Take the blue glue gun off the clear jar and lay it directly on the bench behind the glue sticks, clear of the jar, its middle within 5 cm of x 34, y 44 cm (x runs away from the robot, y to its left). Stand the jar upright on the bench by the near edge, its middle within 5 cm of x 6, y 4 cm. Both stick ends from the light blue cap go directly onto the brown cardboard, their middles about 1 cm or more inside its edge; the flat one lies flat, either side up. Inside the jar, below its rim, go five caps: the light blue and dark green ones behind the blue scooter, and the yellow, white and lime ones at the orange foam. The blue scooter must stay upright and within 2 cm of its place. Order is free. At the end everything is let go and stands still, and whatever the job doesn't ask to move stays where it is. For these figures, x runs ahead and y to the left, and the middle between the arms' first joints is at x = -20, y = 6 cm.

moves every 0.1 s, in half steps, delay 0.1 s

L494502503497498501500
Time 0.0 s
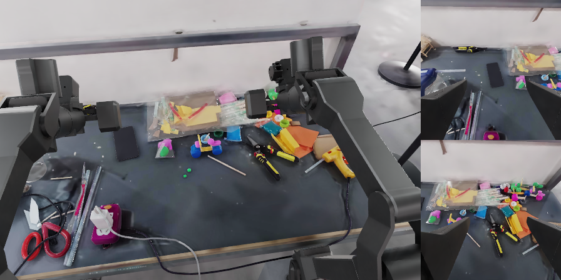C548 R540609381488566574599499516086 L428608365490564576599500513087

L471506511492496502500
L442512523483492502500
L410520530477486501500
L387532531470484500500
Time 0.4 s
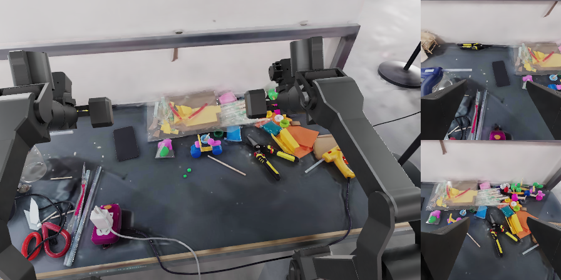C548 R540609381488566574599499516086 L420610368486570570598502518086

L363542525467482498500
L351554514467482493500
L345562499469484490500
L348568485471484486500
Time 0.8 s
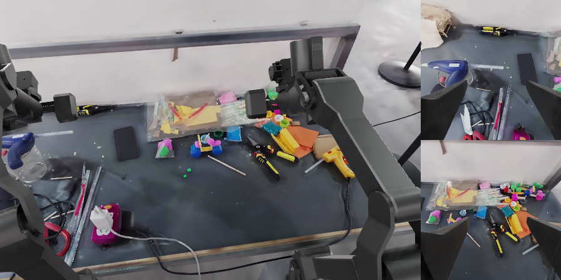C548 R540609381488566574599499516086 L393620372481584551596504529086

L362568472474486485500
L384560466480488487500
L416550470485492490500
L450530479492494493500
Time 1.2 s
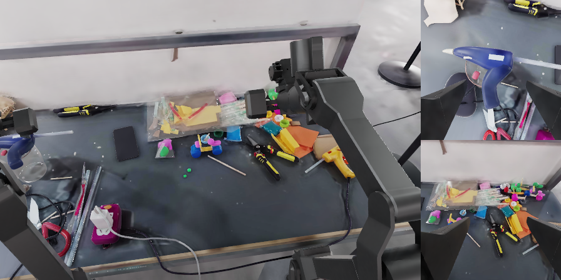C548 R540609381488566574599499516086 L367633367485593535593501538086

L482512492
L496502498
hold
hold
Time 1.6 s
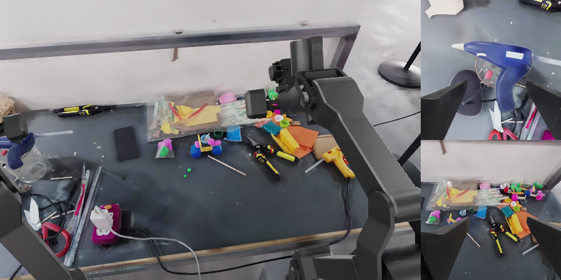C548 R540609381488566574599499516086 L362636365487594532592499539086

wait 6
L510506499500502500472
L522512501500504500472
L527514501500506500485
L518508501500504500507
L506516501
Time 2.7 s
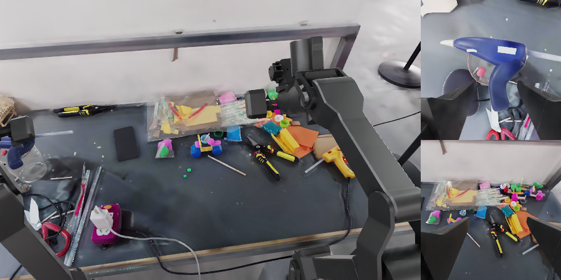C548 R540609381488566574599499516086 L366638365488594533593499537059

L499522502
L499532502
L501532503
L499532502
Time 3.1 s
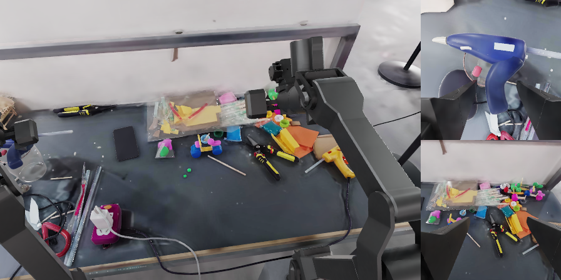C548 R540609381488566574599499516086 L367641366488593534593499536058

L498522499498500499460
L500502500500500500460
L500500500500500500460
L500502500500500500460
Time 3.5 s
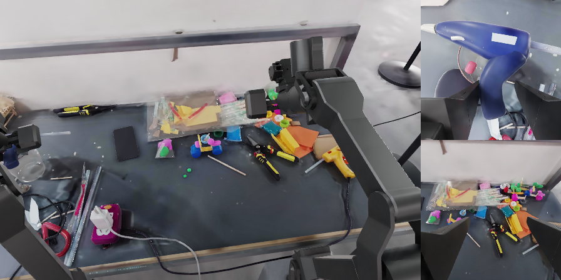C548 R540609381488566574599499516086 L367645365488594533593499536044

L499500502500500500460
L500500500500500500460
L509464521507496504490
L518430542513494505490
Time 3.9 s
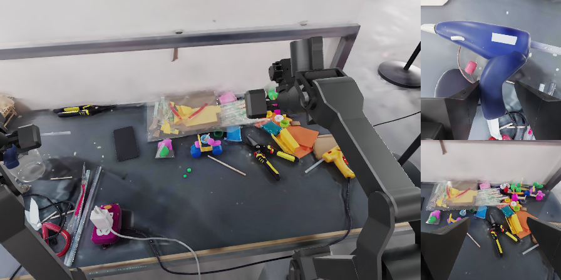C548 R540609381488566574599499516086 L367644366488594533593499536044

L530420569523490508490
L535428581527488508490
L540440588530486507490
L540438588531486510490
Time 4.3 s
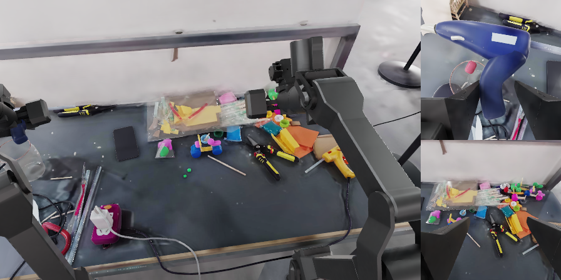C548 R540609381488566574599499516086 L373631380481587545591498542044

L538436588531486510490
L538434589531488510490
L538438588529488509490
L538438588529486509490
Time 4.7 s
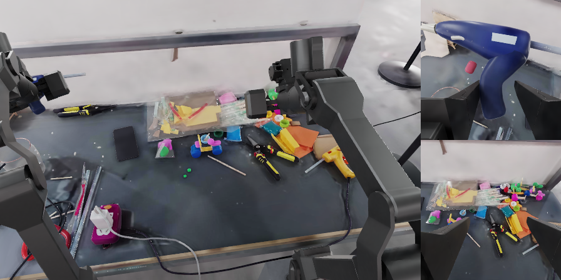C548 R540609381488566574599499516086 L381619398471575560587495549044

L522462551518490505490
L506484517506496501490
L496498498
hold
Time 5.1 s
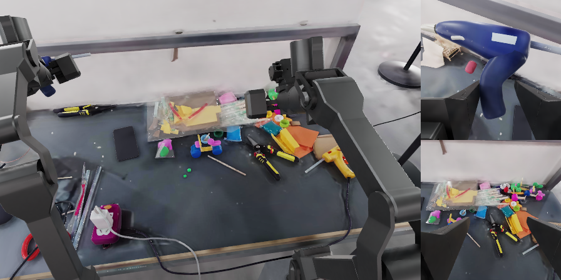C548 R540609381488566574599499516086 L385614407465568565584492554044

hold
L498496499
hold
hold
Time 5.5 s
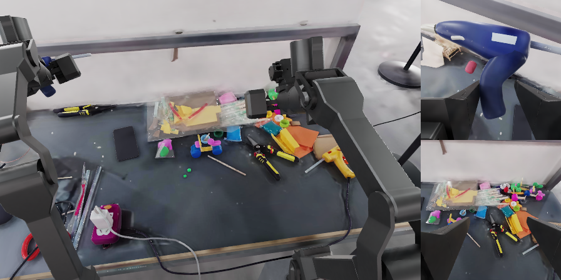C548 R540609381488566574599499516086 L385614407465568565584492554044

hold
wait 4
L501534507493500496490
L500618516475500488490
L505712516453498478490
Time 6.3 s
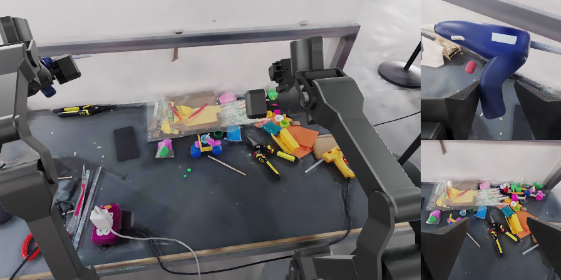C548 R540609381488566574599499516086 L385618408466570563584493554044

L516766500439496473490
L522746480443496475490
L517664477461496483490
L507566488483498493490
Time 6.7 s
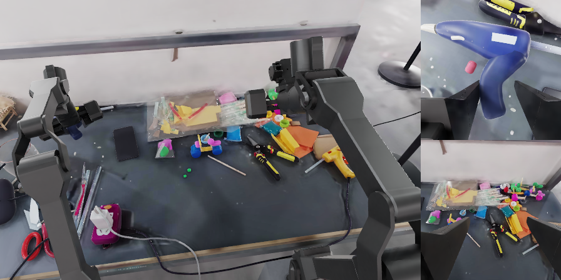C548 R540609381488566574599499516086 L388664405478593531583501556044

L501508498
L499494502
hold
hold
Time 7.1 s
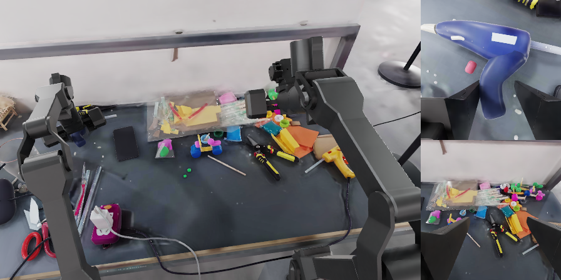C548 R540609381488566574599499516086 L389669405479594527582501557044

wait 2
L500504500
L500510500
L498512499
L500510500
L501510498
L500506500
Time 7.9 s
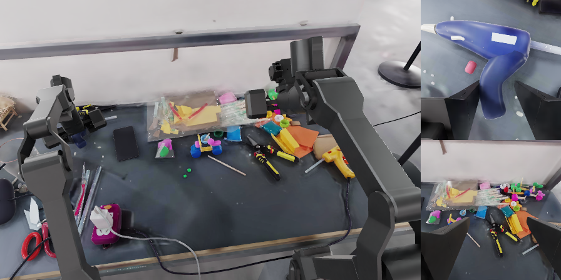C548 R540609381488566574599499516086 L389670405479594527582501557044

L498508499
L500508500
L500510500
L501512498
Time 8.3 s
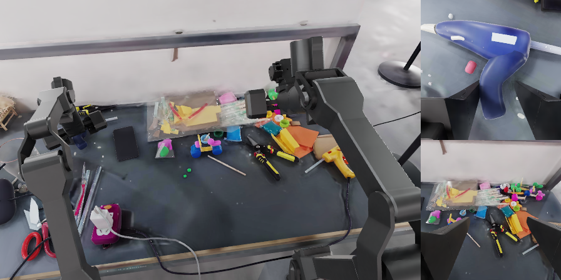C548 R540609381488566574599499516086 L389672404479594527582501557044

L500510500
L501510498
L501508498498500499519
L501506498498500499519
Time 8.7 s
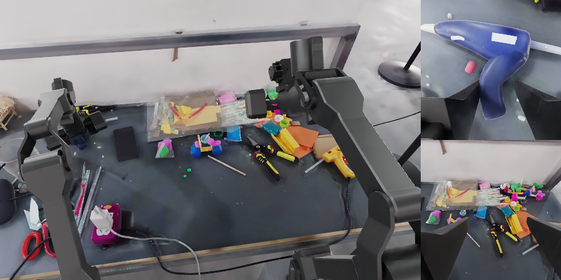C548 R540609381488566574599499516086 L389672405479594528582501557044

L500500500500500500518
L500500500
hold
L501504498
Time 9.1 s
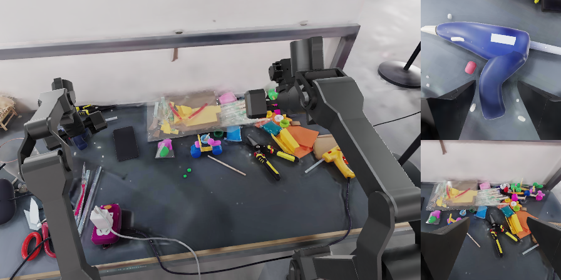C548 R540609381488566574599499516086 L389672405479594528582501557061

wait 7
L501464498
L505424496
L487410474502500501484
L467416452502500501484
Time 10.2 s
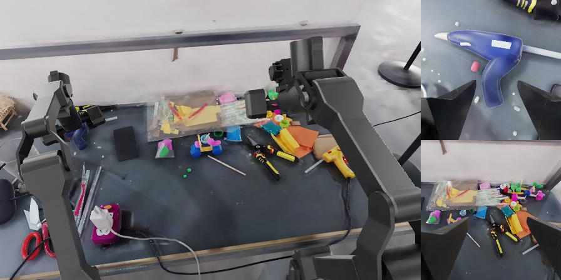C548 R540609381488566574599499516086 L389664404479594528582501557056

L456428439502500501476
L457430437502500501489
L456432435507502504490
L453436433511502509509
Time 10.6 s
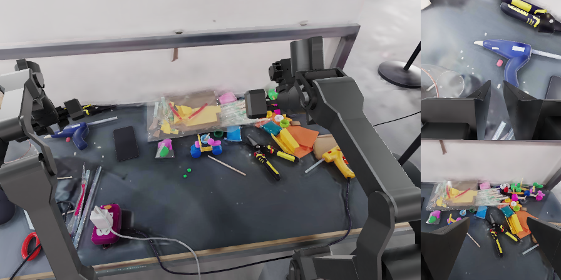C548 R540609381488566574599499516086 L380649393478593530582501558023

L451442432515502510500
L449442431515500510500
L470466459509502505500
L489488487
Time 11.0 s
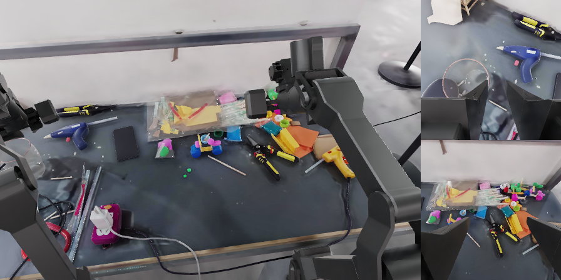C548 R540609381488566574599499516086 L370637380473588538582501557025

L504502502
hold
hold
hold
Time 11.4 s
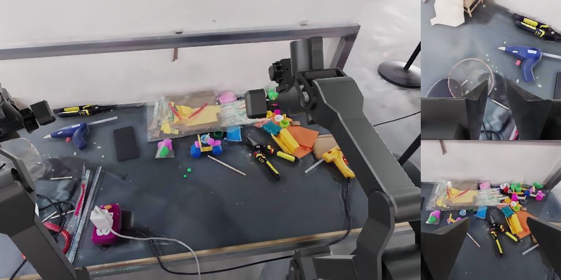C548 R540609381488566574599499516086 L370637379473588539583500556025

hold
L495510502
L494524503
L494530503500498500500
L492532502
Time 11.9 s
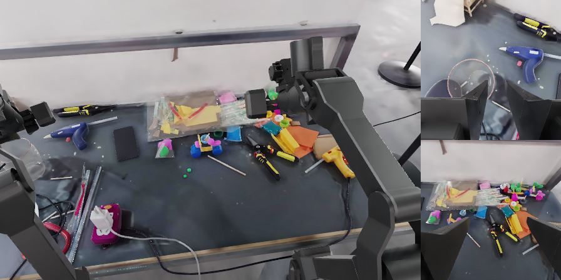C548 R540609381488566574599499516086 L369639379473588539582500557025

L491532504
L493528505
L493530505
L495530504
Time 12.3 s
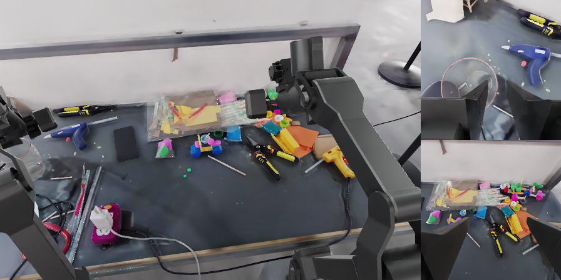C548 R540609381488566574599499516086 L368644380472588539582500557025

L497530505
L494530506
L496532507
L497524505
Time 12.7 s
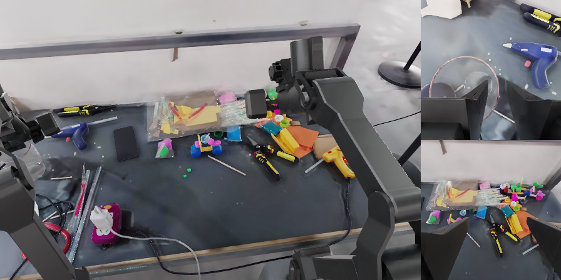C548 R540609381488566574599499516086 L367650381472588539582500557025

L499510502498500499475
L500500500500500500475
L500500500500500500489
hold
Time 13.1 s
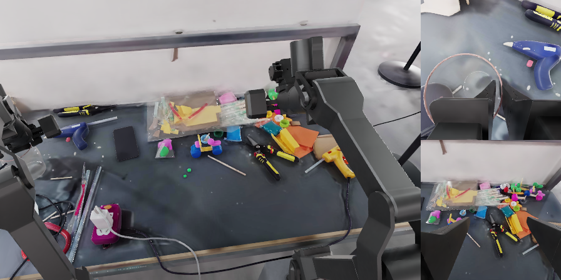C548 R540609381488566574599499516086 L367652381473588539582500557004

hold
hold
L507462495
L515422490
L541412488502506501497
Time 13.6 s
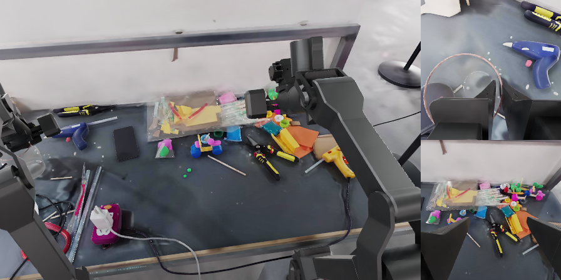C548 R540609381488566574599499516086 L368646381473588538582500557004

L566426488502512501497
L547464494500508500497
L515490497
hold
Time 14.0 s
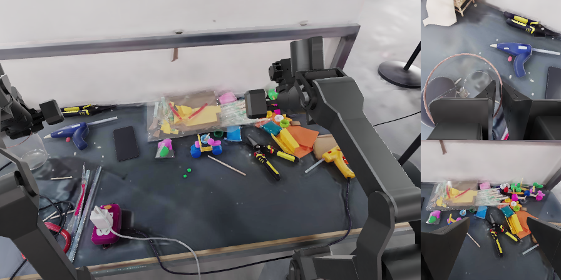C548 R540609381488566574599499516086 L376636379475588541585500553004

hold
hold
hold
L510500503500502500497
L535502515500510500497
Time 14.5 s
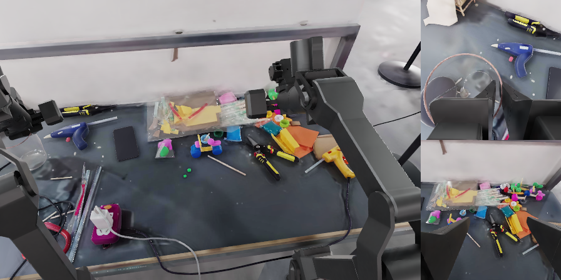C548 R540609381488566574599499516086 L376636379475588540585500553004

L575506530499520502497
L613508540499528502497
L648512543500536500497
L676514538500542500497
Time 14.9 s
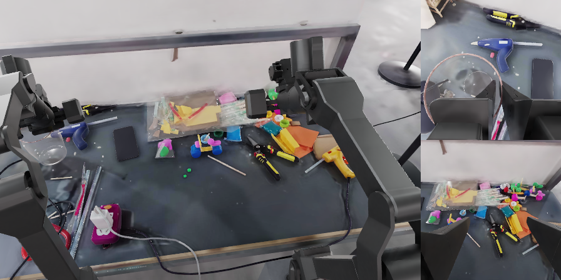C548 R540609381488566574599499516086 L393637385481588543592501540004

L697516524500548500497
L714518506500552500497
L721520485500554500497
L721524460500556500497
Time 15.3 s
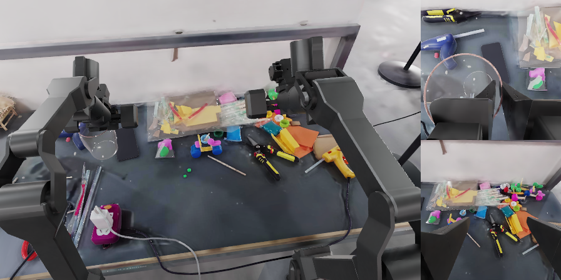C548 R540609381488566574599499516086 L433641388496588547600501507004

L713524437500556500497
L700524419500556500497
L678524406500554500497
L656524396500550500497
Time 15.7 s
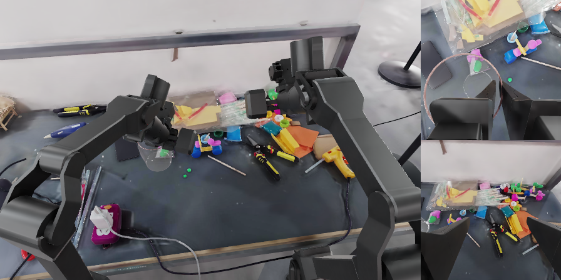C548 R540609381488566574599499516086 L475645374515588545595500468004

L629522395500546500497
L604520402500540500497
L576516416500532500497
L554512436500522500497
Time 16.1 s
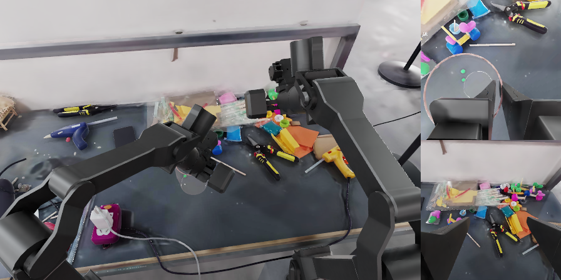C548 R540609381488566574599499516086 L499649354528588539581500441004

L527506463500512500497
L510502485
hold
hold
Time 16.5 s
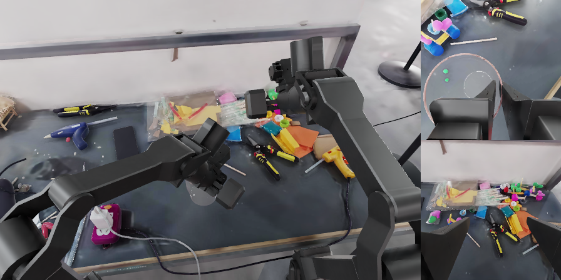C548 R540609381488566574599499516086 L504651347531588536576500435004

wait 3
L500504500
L502506501
L500510500
L501510498
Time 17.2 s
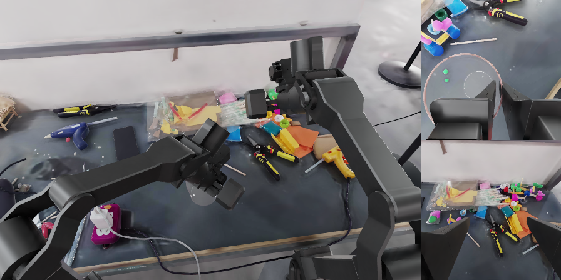C548 R540609381488566574599499516086 L504651347531588537576500435004

L501512498
L498512499
L500508500
L500506500
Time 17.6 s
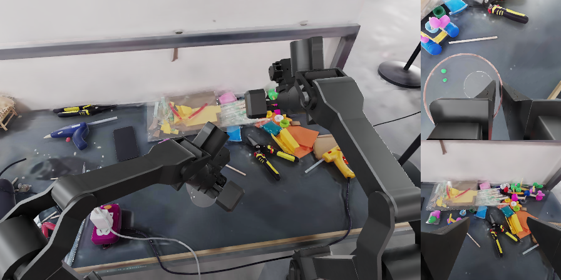C548 R540609381488566574599499516086 L504653347531588537576501435004

L501508498
L500510500
L500512500
L500512500
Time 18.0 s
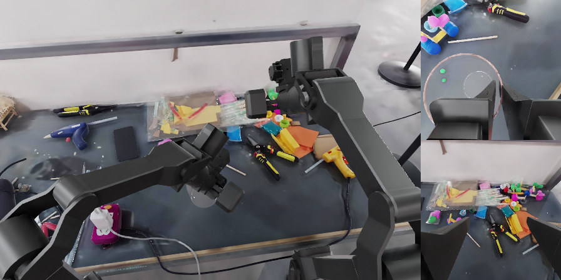C548 R540609381488566574599499516086 L504654347531588537576501435004

L500500500
L500500500500500500497
hold
hold
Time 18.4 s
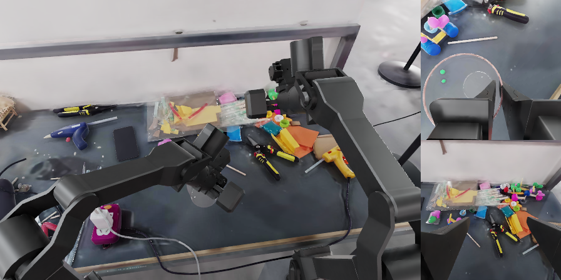C548 R540609381488566574599499516086 L504654348532587537576500435004

L498504499500500500519
L498502499500500500519
L498504499499500502516
hold
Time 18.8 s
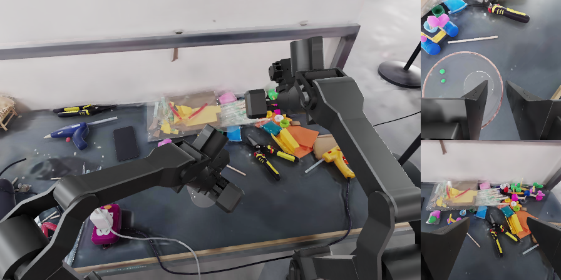C548 R540609381488566574599499516086 L504655347531587537576501435024

hold
hold
hold
L500454500
L500410500
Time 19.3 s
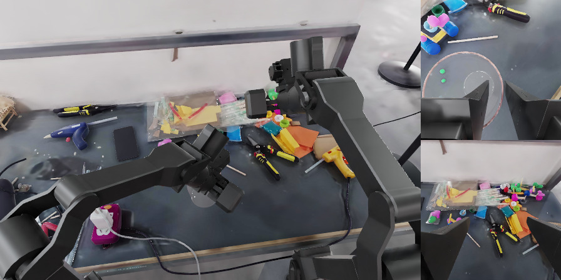C548 R540609381488566574599499516086 L504653348531587537576501435022

L461402501504486497500
L418424503507474495500
L394438506509466496500
L396436502508468498500
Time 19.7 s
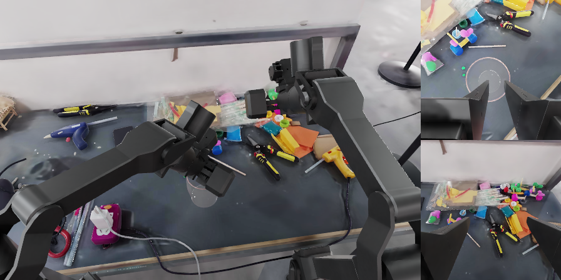C548 R540609381488566574599499516086 L494636349528586544583501444022

L398434503510468499500
L398434503511468497500
L397434505509468496500
L397434505509468496500
